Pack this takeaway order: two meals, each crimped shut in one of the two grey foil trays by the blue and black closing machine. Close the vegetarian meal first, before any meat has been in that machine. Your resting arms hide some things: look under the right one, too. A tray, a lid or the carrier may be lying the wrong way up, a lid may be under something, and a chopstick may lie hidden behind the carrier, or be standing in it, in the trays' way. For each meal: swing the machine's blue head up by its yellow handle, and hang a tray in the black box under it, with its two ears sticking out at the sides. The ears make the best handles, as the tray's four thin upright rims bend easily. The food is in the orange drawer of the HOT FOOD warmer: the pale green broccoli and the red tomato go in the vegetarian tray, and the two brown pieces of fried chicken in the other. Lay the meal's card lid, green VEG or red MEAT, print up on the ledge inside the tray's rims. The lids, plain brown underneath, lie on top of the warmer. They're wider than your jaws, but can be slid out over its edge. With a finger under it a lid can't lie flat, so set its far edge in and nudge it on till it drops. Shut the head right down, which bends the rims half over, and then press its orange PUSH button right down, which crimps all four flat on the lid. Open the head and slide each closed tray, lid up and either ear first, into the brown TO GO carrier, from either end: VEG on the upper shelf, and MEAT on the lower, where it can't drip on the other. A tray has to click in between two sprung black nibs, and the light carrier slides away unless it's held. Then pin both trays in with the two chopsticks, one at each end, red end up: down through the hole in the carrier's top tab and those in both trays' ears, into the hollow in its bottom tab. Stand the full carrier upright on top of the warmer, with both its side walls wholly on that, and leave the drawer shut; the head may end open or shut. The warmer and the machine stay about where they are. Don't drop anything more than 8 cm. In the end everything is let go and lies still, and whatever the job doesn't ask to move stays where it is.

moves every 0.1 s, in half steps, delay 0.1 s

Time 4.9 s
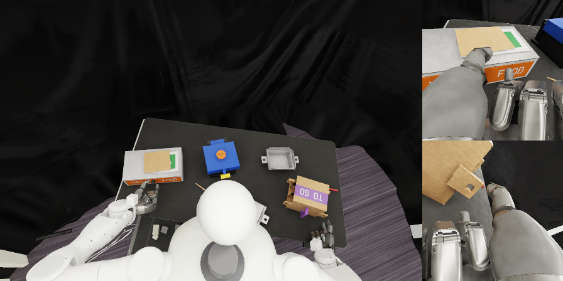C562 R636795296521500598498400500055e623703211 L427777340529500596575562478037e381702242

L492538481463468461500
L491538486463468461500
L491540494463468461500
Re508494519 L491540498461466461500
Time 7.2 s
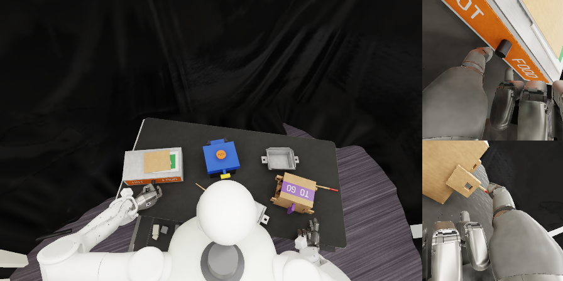C562 R620794298521498598498400498055e623708212 L423795342493550587600500508037e382705253

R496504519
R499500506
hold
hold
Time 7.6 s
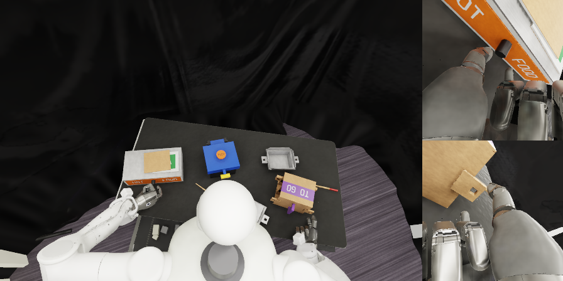C562 R619795301522499598498400500055e623710213 L423795342493550587600500508037e382706254

hold
R503502516498494500500 L499508515
R507500533498488500500 L499516527
R508498537500492500500 L502516530
R507500535 L500516529
R502500520500500500460 L499508516500500500473
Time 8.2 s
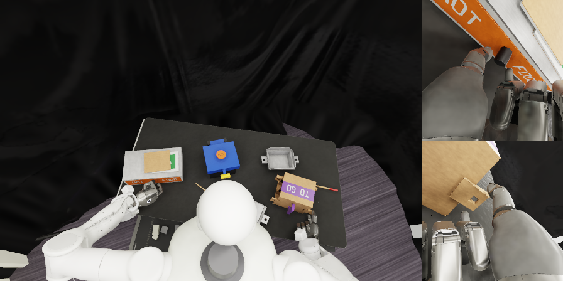C562 R620795308517500599499400500055e624710216 L422798348493550587600500508037e382707258

R499500506500500500460e504500511 L501502504500500500473
R500502500500500500465e504498509 L500500500500500500491
R500500500500500500465 L500498500500500500494
R502500500500500500465 L500498502500500500494
